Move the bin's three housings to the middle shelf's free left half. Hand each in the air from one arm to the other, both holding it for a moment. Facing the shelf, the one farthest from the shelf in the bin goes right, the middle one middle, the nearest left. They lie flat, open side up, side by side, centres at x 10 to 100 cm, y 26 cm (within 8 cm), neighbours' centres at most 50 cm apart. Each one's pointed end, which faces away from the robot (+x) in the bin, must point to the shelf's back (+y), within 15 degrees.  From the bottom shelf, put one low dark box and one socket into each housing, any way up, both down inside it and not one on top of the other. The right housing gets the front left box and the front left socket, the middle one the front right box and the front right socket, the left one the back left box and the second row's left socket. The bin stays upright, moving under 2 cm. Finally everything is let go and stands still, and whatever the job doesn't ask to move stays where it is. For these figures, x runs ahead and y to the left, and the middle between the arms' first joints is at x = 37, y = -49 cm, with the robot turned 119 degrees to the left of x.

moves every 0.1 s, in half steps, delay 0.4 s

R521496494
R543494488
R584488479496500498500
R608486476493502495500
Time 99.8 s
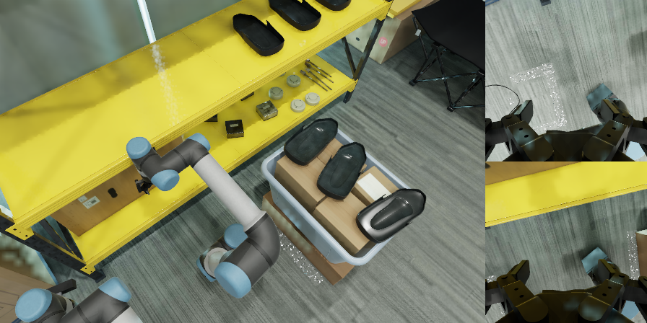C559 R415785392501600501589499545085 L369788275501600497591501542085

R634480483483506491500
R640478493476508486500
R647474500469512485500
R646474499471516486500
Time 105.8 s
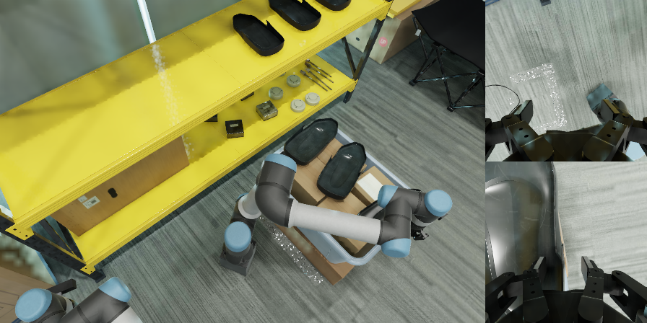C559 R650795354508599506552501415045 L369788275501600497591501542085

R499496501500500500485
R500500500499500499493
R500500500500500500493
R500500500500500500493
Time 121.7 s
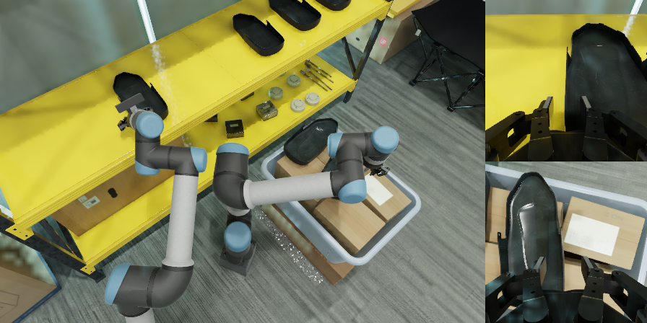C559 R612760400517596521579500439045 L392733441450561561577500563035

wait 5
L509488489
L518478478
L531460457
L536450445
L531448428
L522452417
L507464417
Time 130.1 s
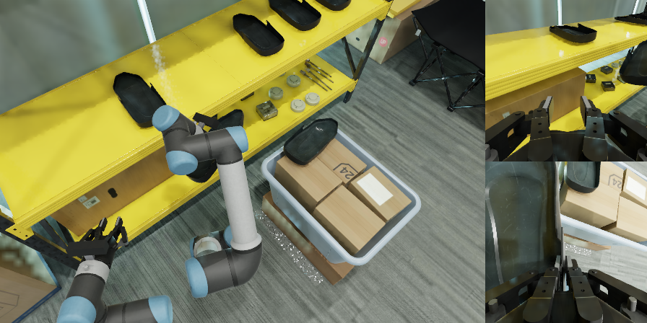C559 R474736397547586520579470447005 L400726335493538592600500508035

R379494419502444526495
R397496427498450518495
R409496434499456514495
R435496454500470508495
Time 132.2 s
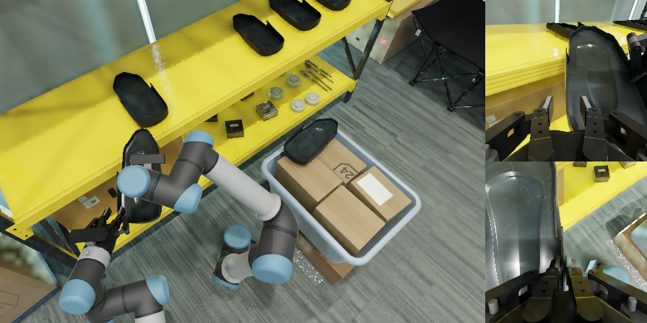C559 R431733370497590543600500507005 L398734349499538593599490505035

L501508510
L501502501500500500465
L501502501500500500465
L500502500500500500467
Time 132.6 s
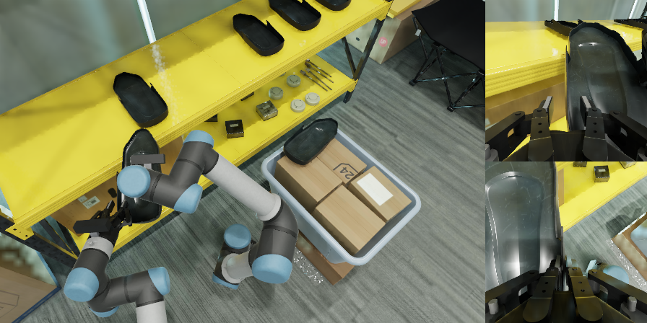C559 R431733370497590543600500507005 L398737356499538593599490505035

L501504499500500500483
L500504500499500501493
L500502500499498501493
L500502500499500501493
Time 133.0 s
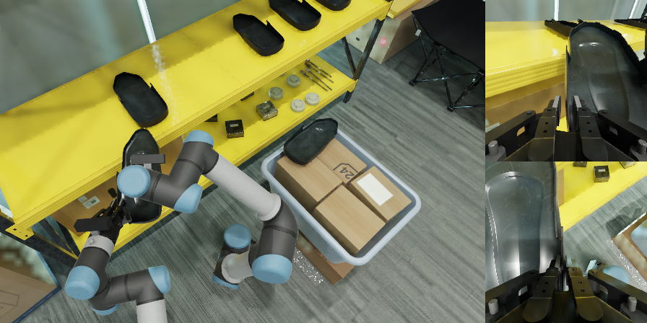C559 R431733370497590543600500507005 L398736356499538593599490505012

hold
hold
hold
hold
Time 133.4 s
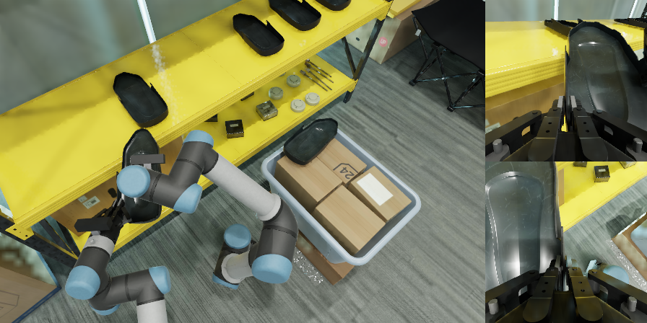C559 R431733370497590543600500507005 L398737356499538593599490505007

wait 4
R501500499500500500530
R501500499500500500530
R501500499500500500529
R500500500500500500518
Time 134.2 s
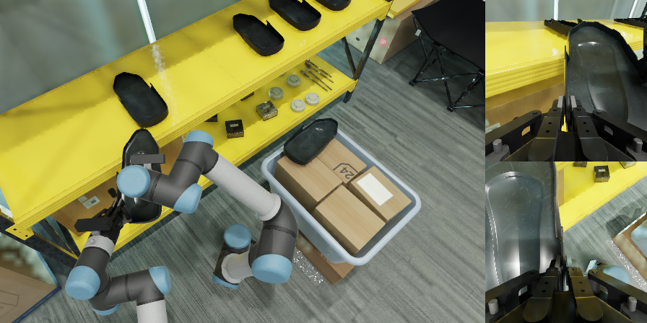C559 R431733370497590543600500507005 L398737356499538593599490505007

R500500500500500500507
hold
hold
hold
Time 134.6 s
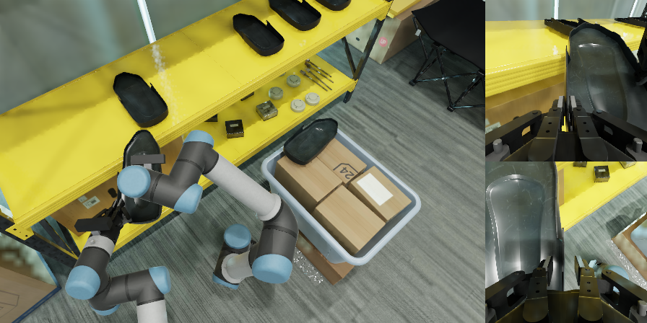C559 R431733370497590543600500507035 L398737356499538592599490505007

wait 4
R499480490
R501460480
R522438485506496495500
R541432497510494488500
R575450540521490473500
R596472572526490463500
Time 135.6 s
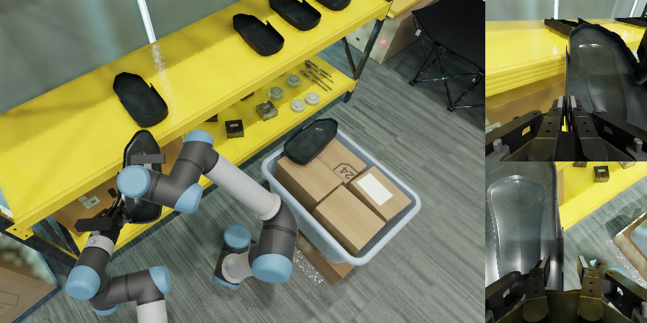C559 R431731369497590543600500507035 L398737356499538592599490505007

R609494603526498451500
R608496607522508447500
R603504612512520445500
R603506609505524446500
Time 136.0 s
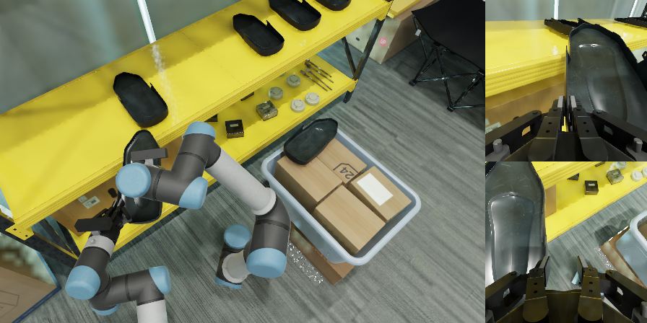C559 R443721373506585553598485512035 L398737356499538592599490505007

R605512605491530449500
R609512600484530450500
R608514588471530454510
R605512578465526456510
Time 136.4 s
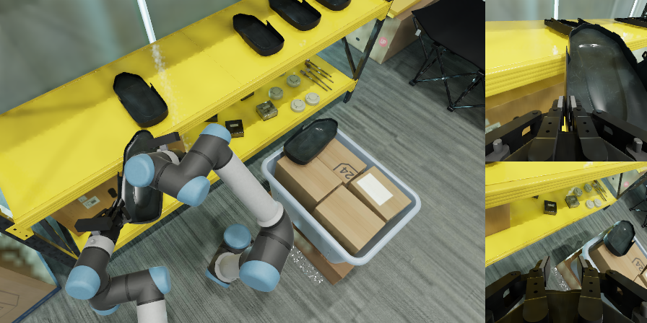C559 R460720391533573560590457503035 L398737356499538592599490505007

R597510563456524462508 L489492521497492500493
R594510557452522466500 L479486542494484500493
R590510550446524474500 L460470578490470501493
R590512545444526481500 L447462598486462502493
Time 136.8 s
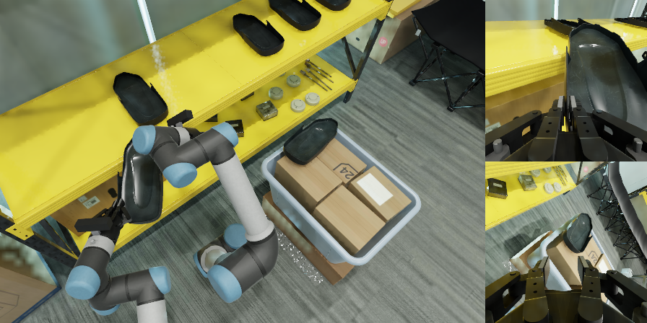C559 R482722409567563539570429495045 L398737356499538592599490505006

R589514540445530494500 L437452621483454502493
R588518536447534505500 L434452626481452504493
R582522530458540520500 L433452630483452502493
R577526524466544528500 L431454629483454502493
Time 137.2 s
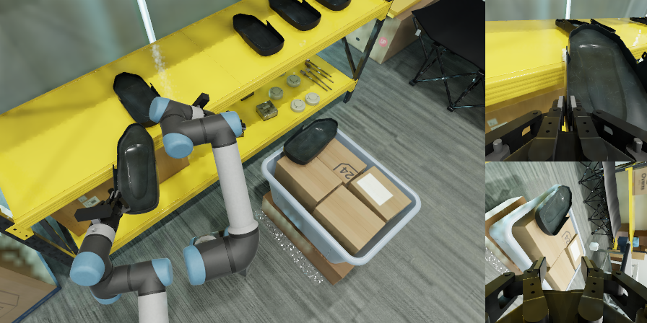C559 R499723418581558509557418510045 L392733367485543589598492521006

R577530521482548536500 L424474624483462499493
R578534523491550538500 L420492620483468497493
R583542522507550537500 L424512600486480494493
R587546520516550535500 L432518582490486493493
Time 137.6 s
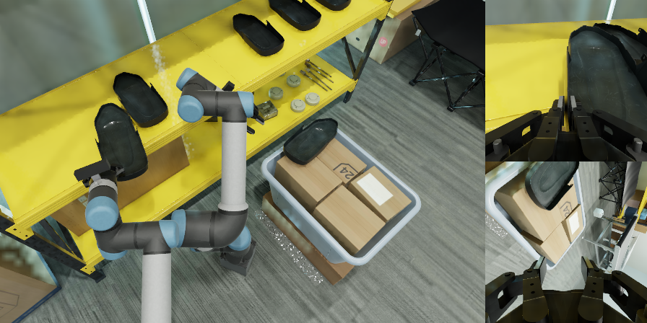C559 R514726423574562474567428518045 L380725390459552575587497549006

R594552519527546529500 L450528555495494494493
R598554521533546527500 L463532540496494496493
R604558521542542521500 L478536523
R607558521547540519500 L481534518
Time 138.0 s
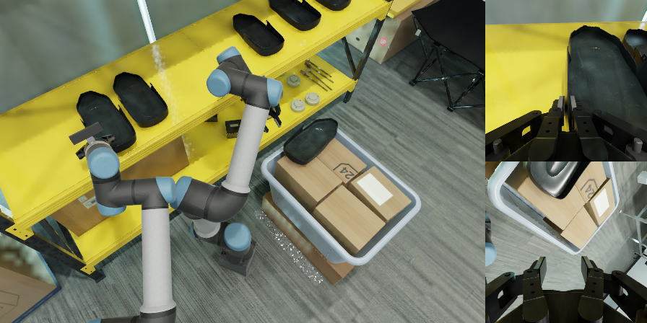C559 R528733427546577455584446493045 L367725409451560563579500561006

R614562523552534512500 L488522508
R618560522553530508500 L493510504
R622560520555526504500 L496504501500500500528
R624558519557522502500 L496504501500500500528
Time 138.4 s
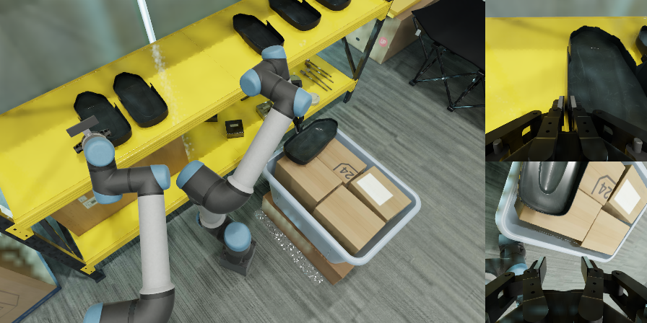C559 R547743430523591467584464459045 L362731415450562561577500563006

R608550517551516499500 L496504501500500500528
R596542515543512496500 L496504498499500499516
R568530511530508497500 L508488485
R551524508523504498500 L521474473
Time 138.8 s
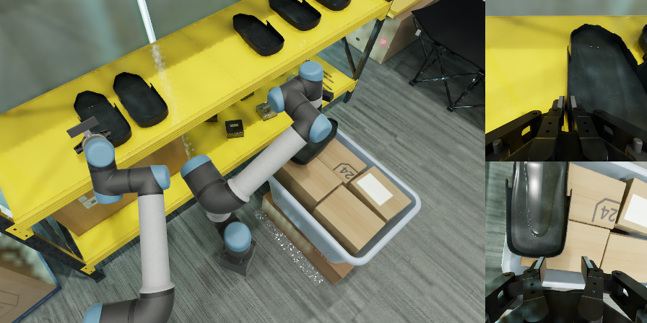C559 R569753434517599497575485436045 L361732416450561561578500563019

R523512504511502500500 L539452451
R510506502 L546442438
L545444425
L538452424
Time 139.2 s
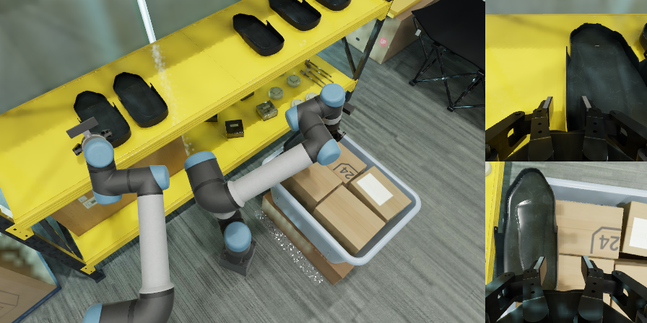C559 R583759437519597518571499430045 L362730414451562561578500563035

L527468435
L520474448
L511488474
L506494489
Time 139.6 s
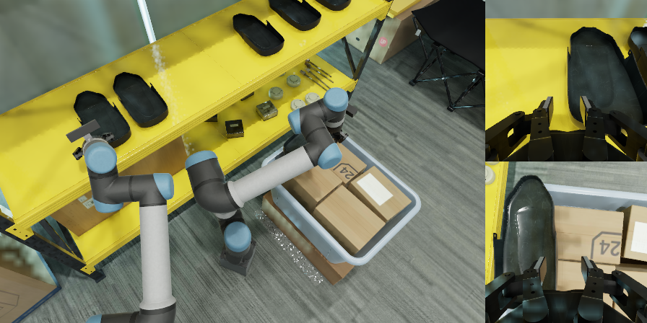C559 R584759437519596519571500430045 L370721402451562561578500563035

hold
hold
R496526501499500501500
R490548504497502503500
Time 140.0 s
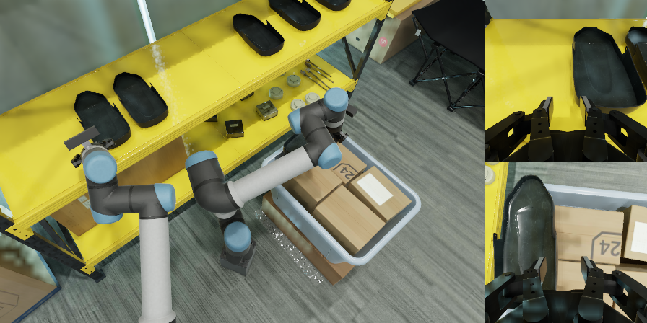C559 R584760437519596520571500430045 L372718396451562561578500563035

R483582508494504505500
R480596511493504507500
R481598509493504507500
R484586506494502505500
R489570502
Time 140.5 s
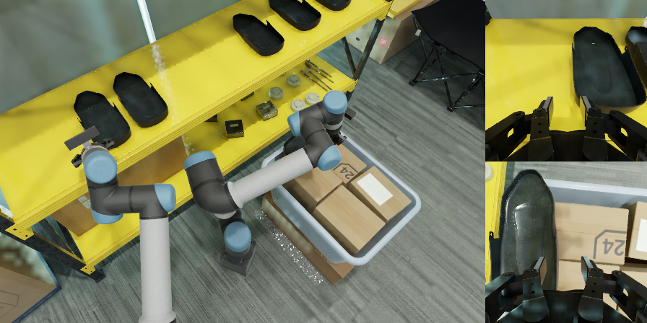C559 R583765437518597518571500429045 L372718396451562561578500563035

R493564501
R497552500
R497546500
R497524500
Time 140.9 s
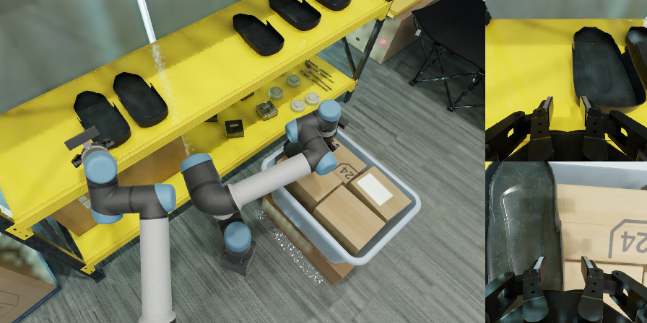C559 R580784439513598514569501428045 L372718396451562561578500563035

R497508500
R499496499499500499460
R499496499499500499460
R499496499499500499460
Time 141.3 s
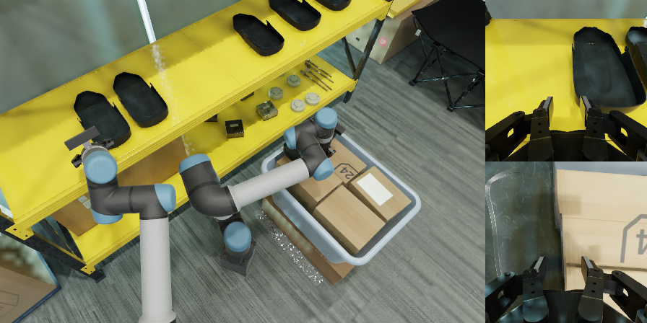C559 R580793439513598514569501428045 L372718396451562561578500563035

R499496501500500500472
R500496500500500500486
R500500500500500500493
R500502500500500500493
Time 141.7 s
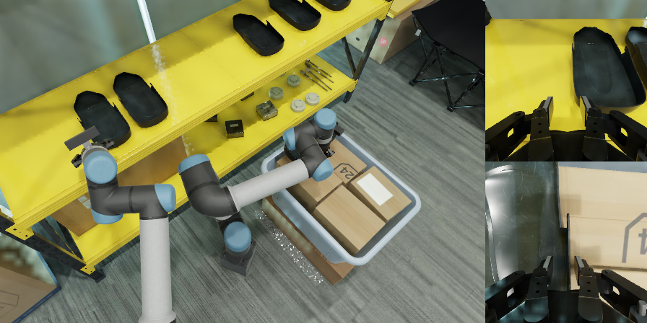C559 R580793439514598513569500428014 L372718396451562561578500563035

R500502500500500500493
hold
hold
hold
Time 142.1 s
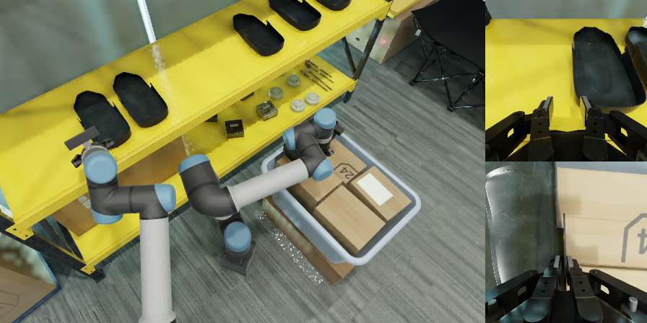C559 R580793439514598513569500428007 L372718396451562561578500563035

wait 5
R500478500
R499454499
R480418502
R464398506
R428390501
R405396492500498500493
R379414478 L509502481500506500500
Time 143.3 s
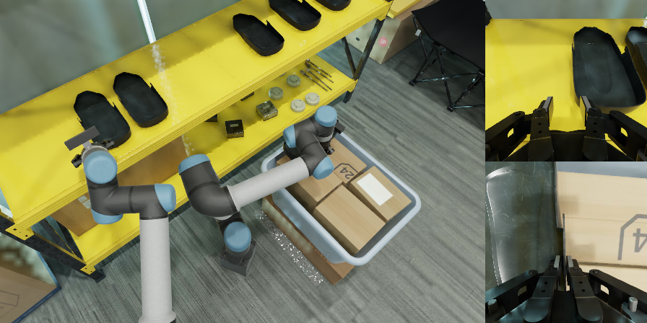C559 R579786439513598513569500428007 L372718396451562561578500563035

R372424471497496500493 L517504462501512499500
R366432464496496496493 L532510432506522497500
R367432462495496494493 L539512415507528496500
R368434461495498488493 L545514398509532498500
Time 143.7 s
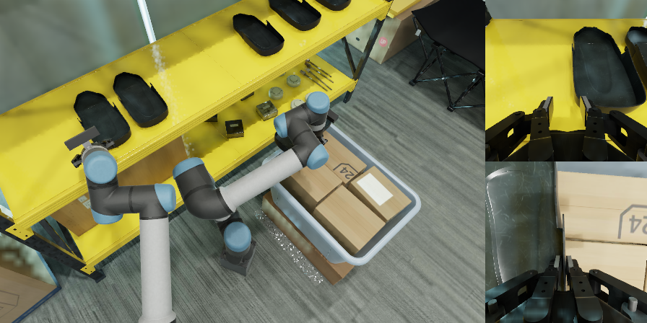C559 R566770438513598513569500428007 L372718395451562561578500563035

R367434459494498484493 L545512396509532498500
R369436455492498477493 L545512396511532500500
R369436452493496474493 L544512397513532502500
R370438451495496472493 L544514397515530505500
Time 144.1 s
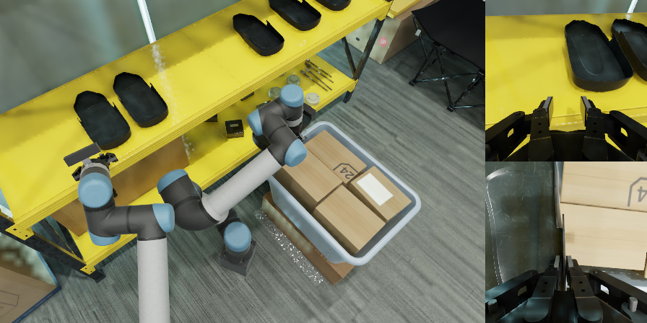C559 R542759432514599510571497430007 L378720383461561569586497552035

R370440448498494469493 L544514397514528506500
R373444446504490469493 L545514396515526508500
R376448446508486471493 L544512397517526509500
R380454444514482476493 L539512407518522511500
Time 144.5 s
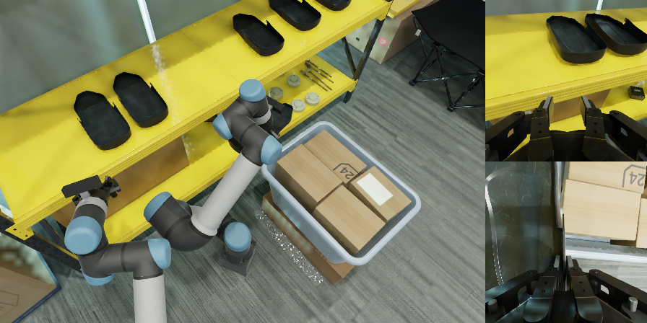C559 R516747423528596504571482432007 L388723362478554581595494531035

R383458445518480478493 L533510418515518510500
R382466440522474488493 L524506440512512508500
R381470439524468497493 L519504455508510506500
R377478429522458509493 L508502479506506503500
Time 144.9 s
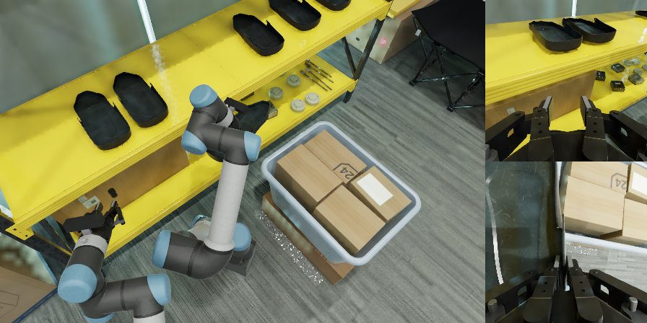C559 R493739413545589510572471437007 L396725344489544589599497514035

R374482426519452515493 L503502492
R373490416511446520493
R375494412505444523493
R383498406496446523493
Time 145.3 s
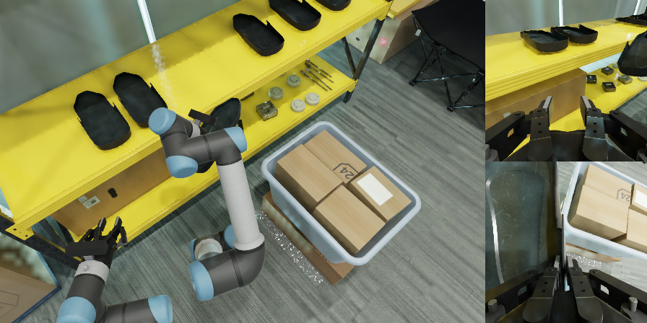C559 R471734402544584531582476448007 L400726335493538592600500507035

R386500406493448522493
R403502416492456518493
R415502426494462517493
R441500448497474511493
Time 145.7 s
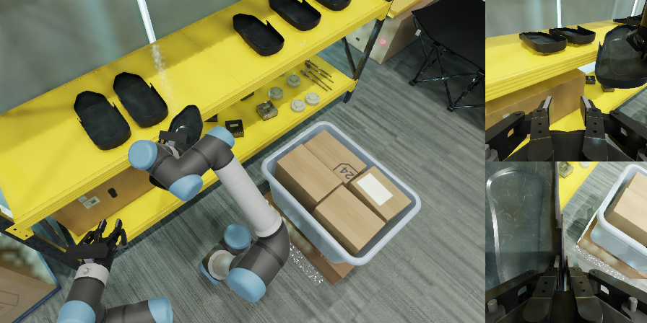C559 R449733386520587545597489479007 L400725335493537593600500507035

R456498462497482508493
R477498481498492504493
R489498491
R497496500
